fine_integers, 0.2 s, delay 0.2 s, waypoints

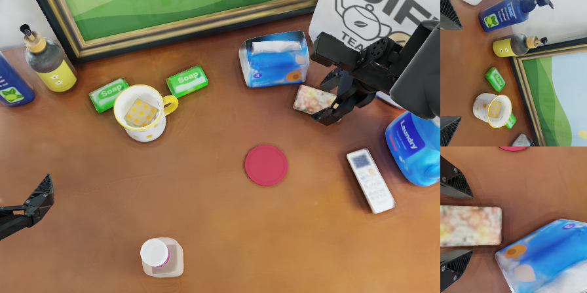R 539 -220 22, 13 32 -94, 93 -37 1, 73. L 367 323 211, 77 -23 -59, -27 -96 2, 108. Camera 158 19 878, 32 -2 -95, -6 -100 0
53941,-22032,2182,-24156,-16365,-4362,7315,36701,32266,21144,26575,-3582,13462,10800

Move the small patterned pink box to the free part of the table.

53718,-22065,1342,-24119,-16309,-4325,5554,36701,32266,21144,26575,-3582,13462,10800
